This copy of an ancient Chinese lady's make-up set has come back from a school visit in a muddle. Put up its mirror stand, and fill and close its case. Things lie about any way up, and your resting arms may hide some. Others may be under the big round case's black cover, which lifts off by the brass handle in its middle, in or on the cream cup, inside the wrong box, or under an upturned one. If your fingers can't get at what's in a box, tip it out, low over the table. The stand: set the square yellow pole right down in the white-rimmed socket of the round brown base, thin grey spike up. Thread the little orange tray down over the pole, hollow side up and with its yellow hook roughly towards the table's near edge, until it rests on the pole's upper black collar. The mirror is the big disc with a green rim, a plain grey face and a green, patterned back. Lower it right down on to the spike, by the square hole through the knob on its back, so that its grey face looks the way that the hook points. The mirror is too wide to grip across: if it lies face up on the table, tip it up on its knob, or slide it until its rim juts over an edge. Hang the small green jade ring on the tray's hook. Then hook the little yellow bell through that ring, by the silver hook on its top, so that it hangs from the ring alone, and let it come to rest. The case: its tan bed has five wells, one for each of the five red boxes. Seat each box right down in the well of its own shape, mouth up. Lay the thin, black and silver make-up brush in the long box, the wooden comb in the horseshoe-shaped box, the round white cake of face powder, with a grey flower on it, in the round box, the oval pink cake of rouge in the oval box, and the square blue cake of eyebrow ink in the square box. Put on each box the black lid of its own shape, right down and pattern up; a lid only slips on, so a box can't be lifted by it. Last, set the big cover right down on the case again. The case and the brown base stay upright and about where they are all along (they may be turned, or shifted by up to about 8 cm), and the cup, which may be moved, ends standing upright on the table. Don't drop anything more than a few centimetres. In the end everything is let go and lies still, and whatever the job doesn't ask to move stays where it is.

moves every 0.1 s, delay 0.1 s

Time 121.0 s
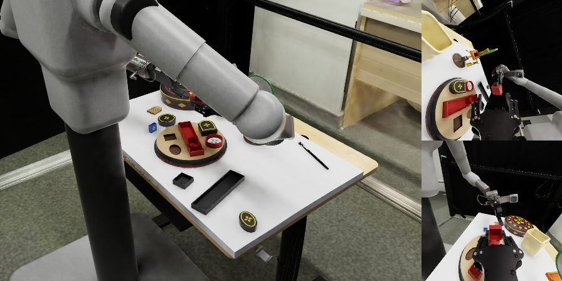C533 R489648538426516566564486575035e521594430 L483646555578513439486408462070e358602580

R491507504494491484490 L495510523516511498500
R491507504494490485490 L496510523515511498500
R491507504495490485490 L496509523515511498500
R489506505495490484490 L496509524516510498500
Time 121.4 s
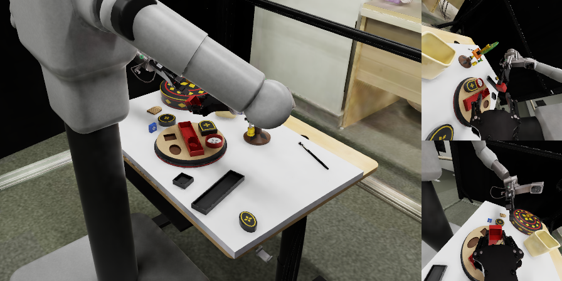C533 R486652539425539553549481585035e525590433 L481650563567526431475419446070e364600587

R489507505494490484490 L497508524516510497500
R489506505494490485490 L496508523515511497500
R489506505494490485490 L496508523515511497500
R488507505495490484490 L496508524516511497500
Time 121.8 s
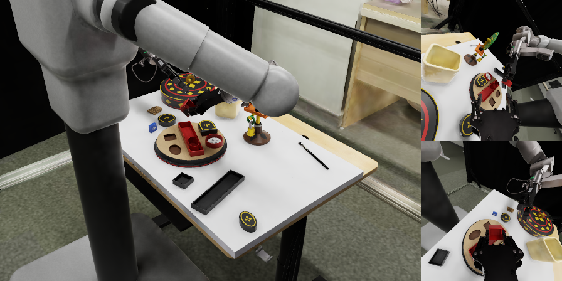C533 R483657540430561537533481592035e527587440 L479654572557539428462435435070e369597592

R488507505495490484490e502498522 L496508523516511497500
R488507504494489485490e501499525 L496508523515511497500
R488506505494490485490 L496508523515510498500
R488507505494490484490 L497508523515510498500
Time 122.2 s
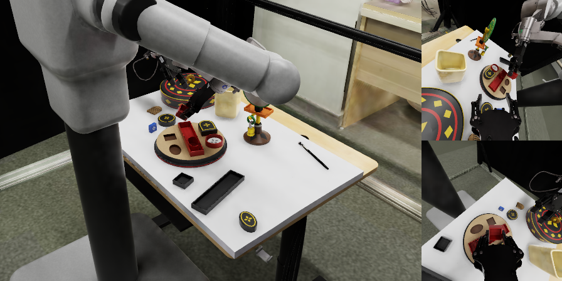C533 R479661541443579522515484598035e528586450 L476658581547553430448452429070e374594596

R488507504494489485490 L496507522515511497500
R488507505494489485490 L496507522516511497500
R490509505494490484490 L496507521515511497500e508485511
R490509505494490484490 L496506519515511497500e507484511
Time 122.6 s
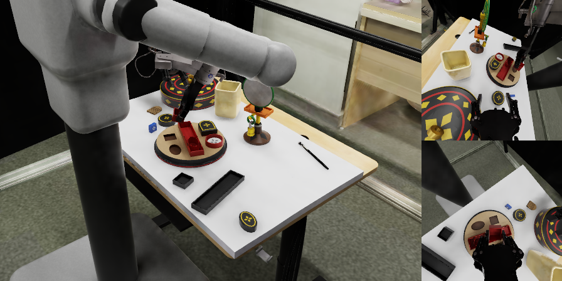C533 R476665542461592506498493600035e527582465 L475661589539566436434471431070e377591599

R490509504494490484490e491480545 L495507520516511498500
R490508505494490484490e488477548 L497505515516511497500
R493509505494489483490 L498504512515511497500
R492510505494490484490 L498503509515511497500
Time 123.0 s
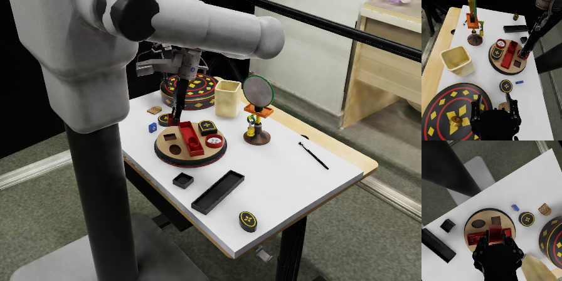C533 R472669544483598493484505599035e522577482 L473665596532579447422490438070e379586602

R491510504494490485490 L498502509515511497500e499487506
R494511503496493490490e479488531 L499500504509507499500e500488506
R496511502498497495490e487490519 L499499502503502500500
R503509502499499496490
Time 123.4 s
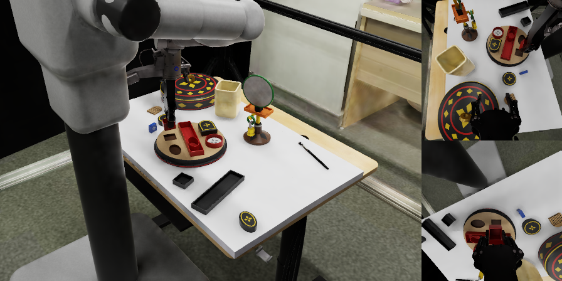C533 R470673544498599485476514596035e514574494 L473665598529585455416500445070e379583603

R500508502
R498508501500499499490
R498508500
R497508500499498499490e493498507 Le502493503
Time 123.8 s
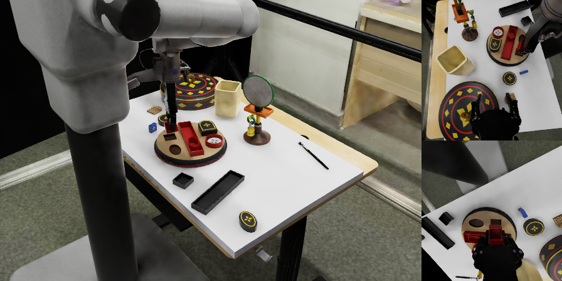C533 R470676545501599485476515596035e512574496 L473665598529585456416500445070e379582604

R498508500e493497508 Le502492504
R500504501
hold
hold
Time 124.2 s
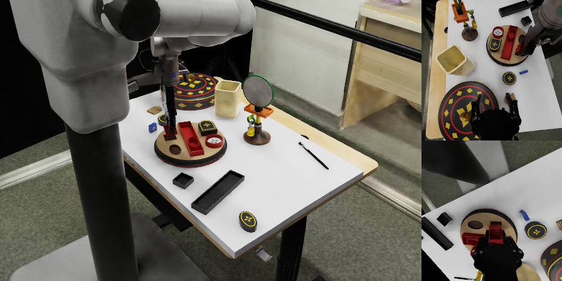C533 R469678545502599484475516595035e510574498 L473665598529585455416500445070e379581604

hold
R499502499500500499490
R499505498
R499507498500500499490
R500508497500500499490
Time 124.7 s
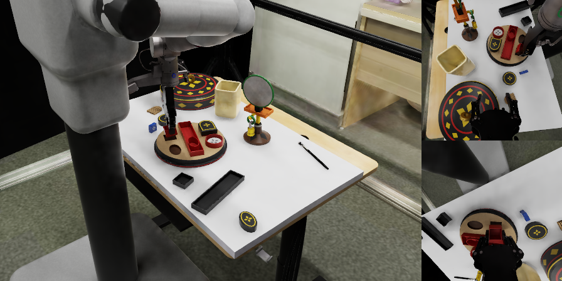C533 R470679545503599484475516595035e510574498 L473665598529585456416500445070e379581604

R497505499
R494502501
R492501502
R492501502
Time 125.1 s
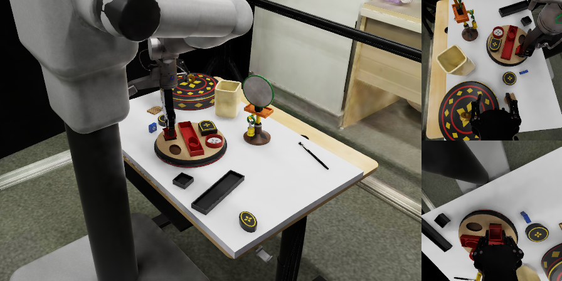C533 R468680545504599484475516595035e509575499 L473665598529585456416500445070e379581604

R495501500
R496501500
R496502500
R496502500
R497503500502500503490
R497504499504500506490
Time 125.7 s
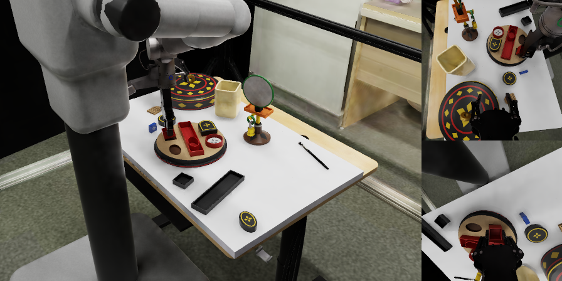C533 R468680545503599485475516596035e509575498 L473665598529585456416500445070e379581604

R497504499505500508490
R498505499505500508490
R498505499504500508490
R497504498504500508490
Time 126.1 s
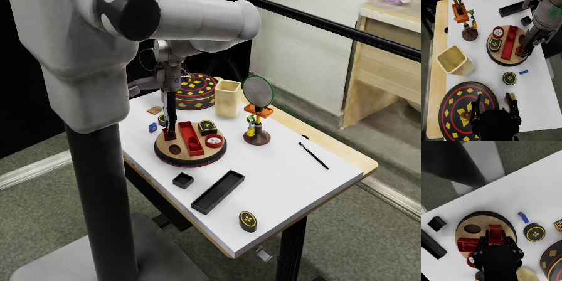C533 R468682545493599491474507596035e513576494 L473665598529585456416500445070e379581604

R497502498502500505490
R497500499
R497500499e501505497
R497500499e501505497
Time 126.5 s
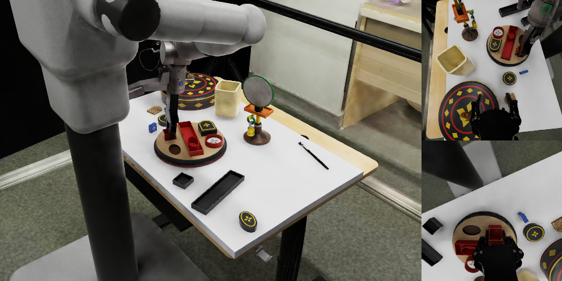C533 R469682545490599493473504596035e515577491 L473665598529585456416500445070e379581604

R496501499
R497501499
R497500499
R497500499
R497500499
R497500499
R497500499
R497500499
R497500499
R497500499500500501514
R498500499500500501507
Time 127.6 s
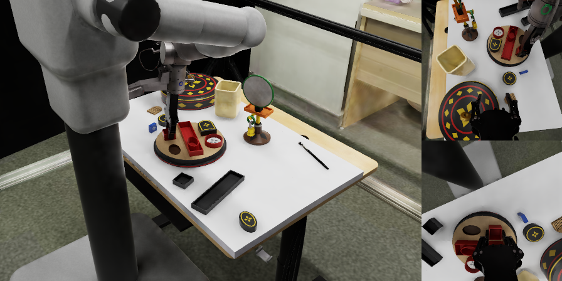C533 R468682545489599493474504596036e516578491 L473665598529585456416500445070e379581604

R499500499500500500505
R503501501
R503501501
R504501501
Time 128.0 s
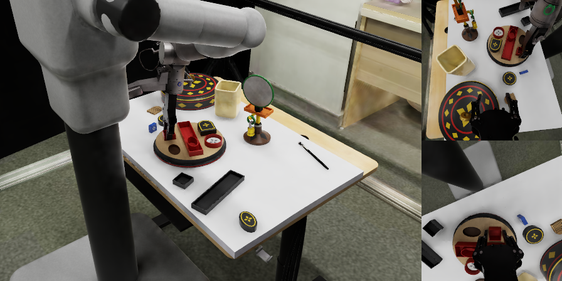C533 R467682545488599493473504596042e516578490 L473665598529585456416500445070e379581604

R504491501
R504482501
R505486503
R505495503
R505500501
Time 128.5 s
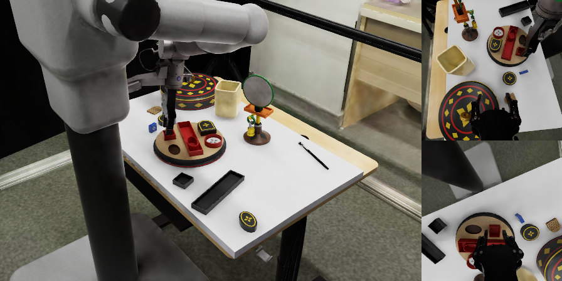C533 R466678545488599493473504596042e517576490 L473665598529585456416500445070e379581604

R505500501
R504500501
R504500501
R505500501
R505500501
R504500501
R504500501
R505500501
R505500501
R504500501
R510492497500500501522 L497505492
R515485493500500503522 L494509484
R521482492500501503514 L490513479
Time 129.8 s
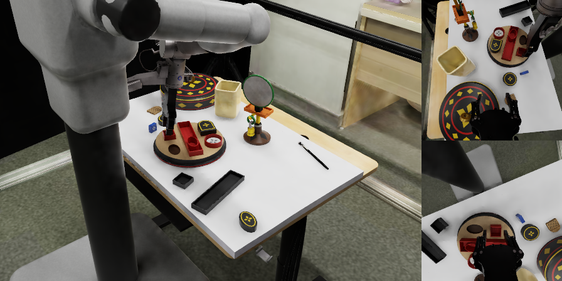C533 R468675543485599492472503596062e519574488 L472666595530585456417501445070e378581604

R520483492500501503500 L490513479
R522488490500501503500 L490513479
R524493488500501503500 L490513479
R525497488499501503500e512487484 L490513479
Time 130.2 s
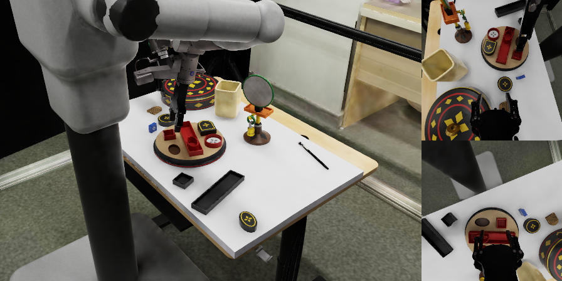C533 R475670538479597492472502596064e525571481 L469671587530585456417501445070e375581603

R523498489499501503500e510487487 L490512481
R518499494 L493508488
R516502495500502501500 L494507490
R513503495 L495507490
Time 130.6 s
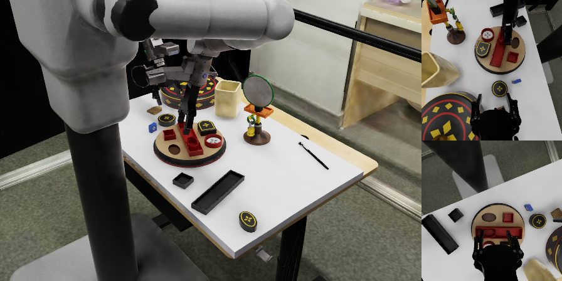C533 R480670535474596491472501596064e528568476 L467674582530585456416501445070e373582602

R514504495500501501500 L494507490
R510503496500501502500 L495506492
R511503496499501502500e502494498 L496505494
R510503496e502494499 L496505493
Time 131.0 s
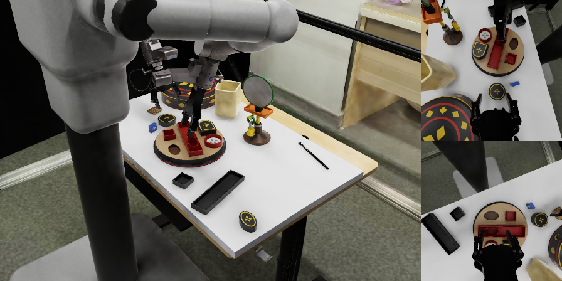C533 R482671532470595491472501596064e529568473 L466676579530585455416500445070e373582602

R511502499 L497504495
R509502499500501501500 L496504495
R511502498500501502500 L496505495
R511503497499501502500 L496505495
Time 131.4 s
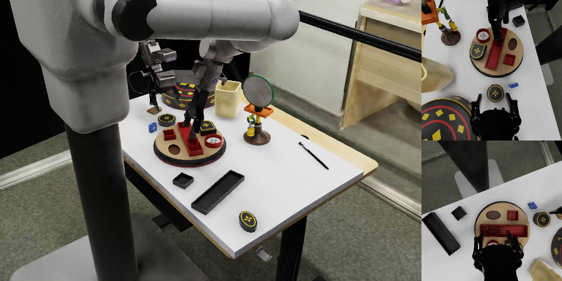C533 R485671531468594490472500596064e530568473 L465677577530585456416500445070e372583602

R507502498 L497503497
R505501499 L498502498
R504501500 L498502499
R504501500 L498502500
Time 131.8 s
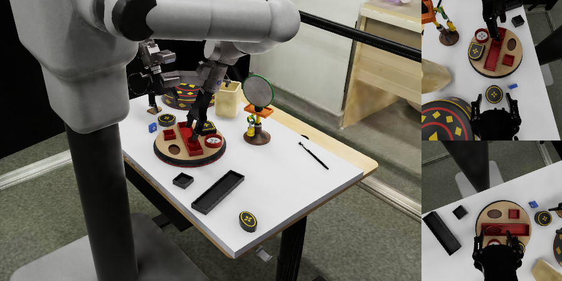C533 R486671531467594490472500596064e530568472 L465677576529585455416500445070e372583602

R504501500
R504501500
R504500500
R503500500
R502500500
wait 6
R501507500
R501514500501501500500
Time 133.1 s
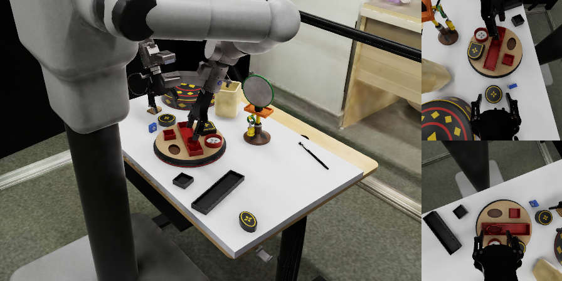C533 R487672531468594490473501596064e530568472 L465678576529585456416500445070e372583602

R498511499
R498509499
R499510501
R498511500
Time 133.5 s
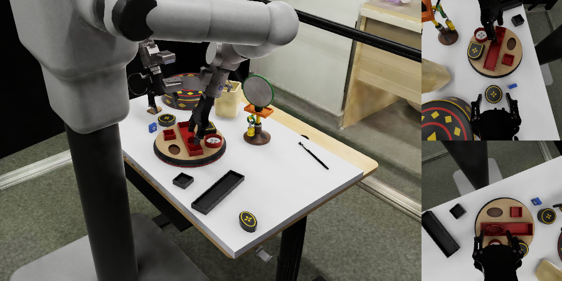C533 R487677531467594491474500597064e529570472 L465678576529585456416500445070e372583602

R497507499
R498506499
R498507500500501500500
R498508500
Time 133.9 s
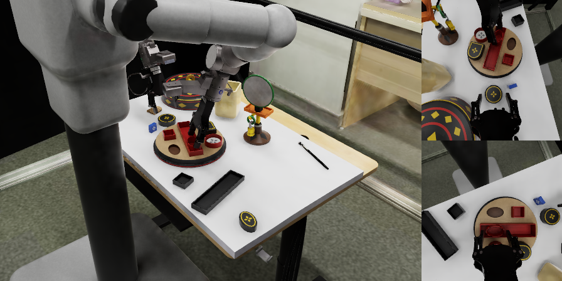C533 R487679531467594491475500597064e529572473 L465678576529585456416500445070e372583602

R498508500
R498507500
R497504500
R497502500
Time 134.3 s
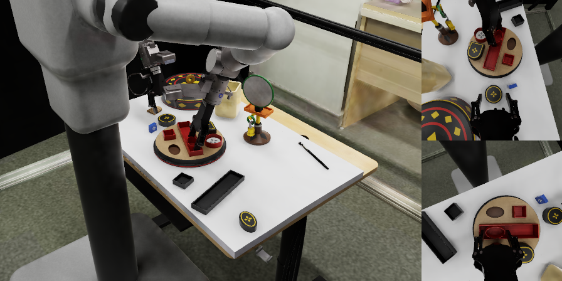C533 R487681531467594491475500597064e528573473 L465678576529585456416500445070e372583602

R498501500500499500460
R498501500500499500460
R498501500500500501460
R499501500500500501460
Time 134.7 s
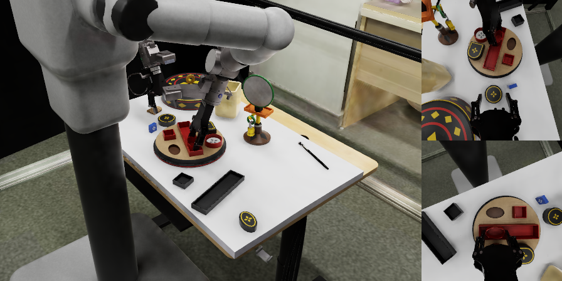C533 R487682531467594491475500597055e528573473 L464678576529585456416500445070e372583602

R499501499500500500460
R498501499
R498501500
R499501500
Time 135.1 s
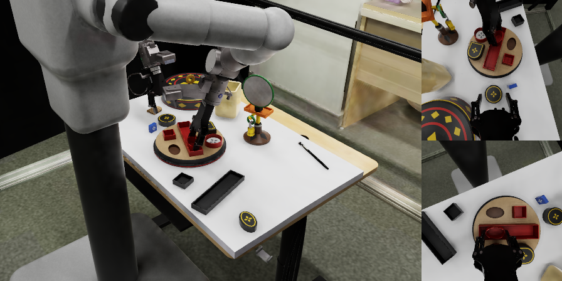C533 R487682531467594491475500597055e528573473 L464678576529585456416500445070e372583602

R499501499
R499501499
R498501500
R498501500
R499501499
R499501499
R498501500
R498501500
R499501499
R499501499
R498497500
R499494500
R499491500
R499490501
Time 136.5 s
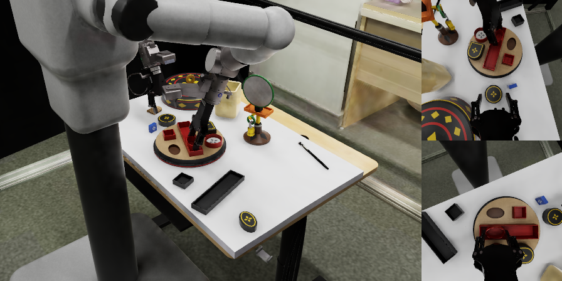C533 R487680531468594491475501597055e528572473 L464678576529585456416500445070e372583602

R499490501
R499491501
R496488500499500500490
R492484499498499500490
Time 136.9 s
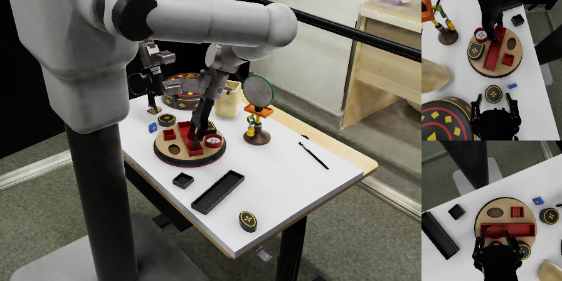C533 R486676530468594490475502597055e529570473 L464678576529585456416500445070e372583602

R488488499497499499490
R485494498495499499490
R482497497494499499490
R483498498495499499490
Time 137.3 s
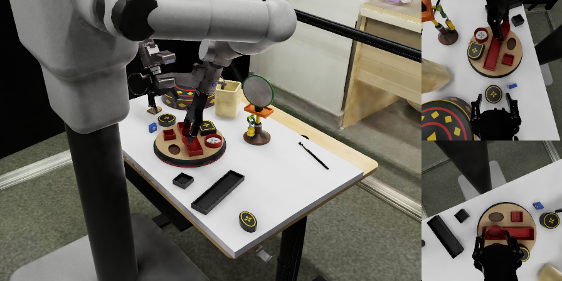C533 R482673529469594483475509596055e528569476 L464678576529585456416500445070e372583602

R483498497495499499490e492494518
R483499496495499499490e492492518
R492499499497498498490
R496503500
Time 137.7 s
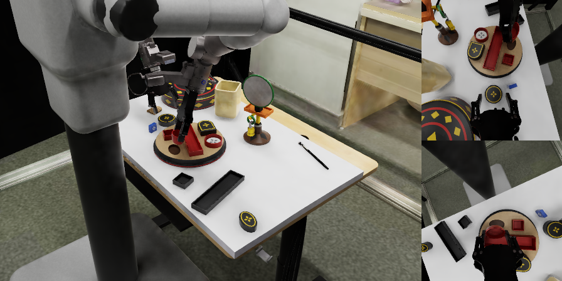C533 R476672527471593477474516595055e525568481 L464678576529585456416500445070e372583602

R496507500499500499490
R495508499
R494508498498500500490
R495508499e494500509
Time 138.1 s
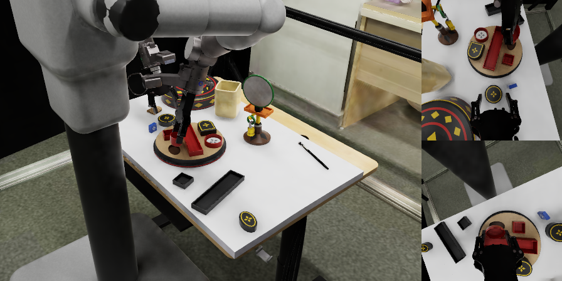C533 R475675527472593475474518595055e524568484 L464678576529585456416500445070e372583602

R494507499e494500509
R497506499499499499490
R498503500
R498502500
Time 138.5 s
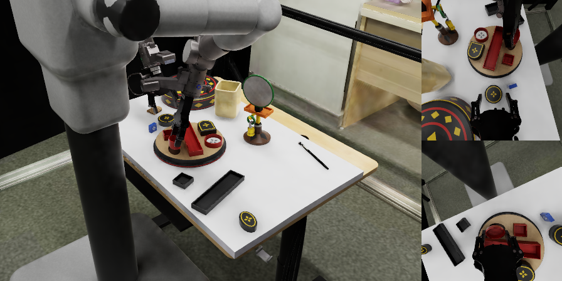C533 R474677527472593474474519595055e522569486 L464678576529585456416500445070e372583602

R498501499
R498501499
R498500499
R498500499
R498500499
R498500499
R498500499
R498500499
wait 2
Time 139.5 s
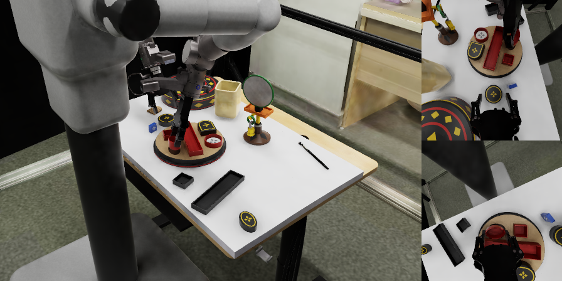C533 R473677527472592474474519595055e522569486 L464678576529585456416500445070e372583602

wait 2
R500503500
R500506500
R501507501
R502507501501501499490
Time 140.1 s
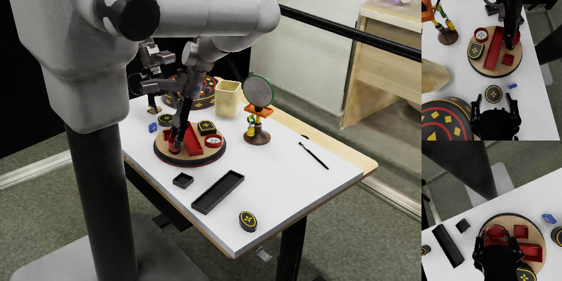C533 R473679527472592473474519595055e522570486 L464678576529585456416500445070e372583602

R501505503
R500502504
R500501506
R499501507
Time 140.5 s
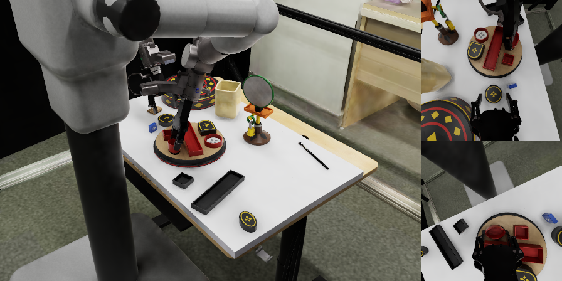C533 R473680528473593474475519595055e521571487 L464678576529585456416500445070e372583602

R499500505
R500500503
R500500503
R500501503
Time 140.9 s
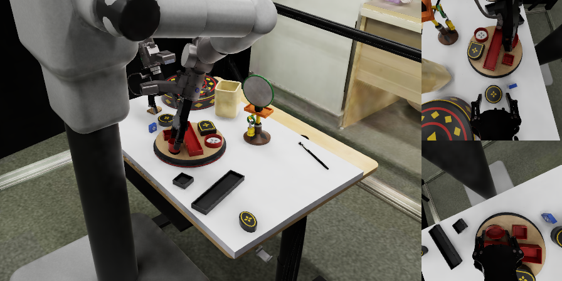C533 R473680528473593474475519595055e521571487 L464678576529585456416500445070e372583602

R500502503503500501490
R500502502506500501490
R501502500507500501490
R501501500507500502490
R501501500507500502490
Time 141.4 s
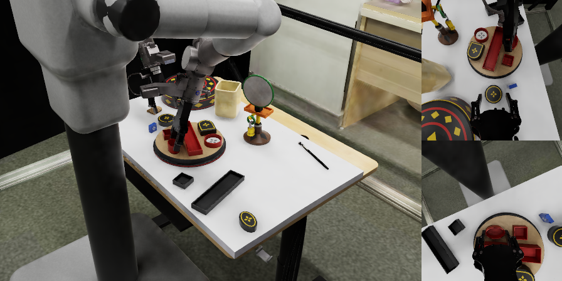C533 R473682529471594482474510596055e523571484 L464678576529585456416500445070e372583602

R501501500507500502490
R501500500504500501490e505503489
Re502503494
hold
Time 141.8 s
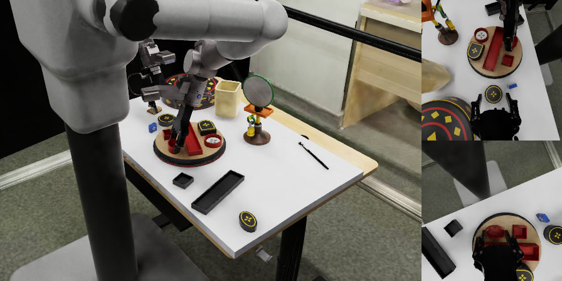C533 R473682528469594488474504596055e525571480 L464678576529585456416500445070e372583602

hold
R501500500500501500514
R501500500500501500507
R501500500500500500505
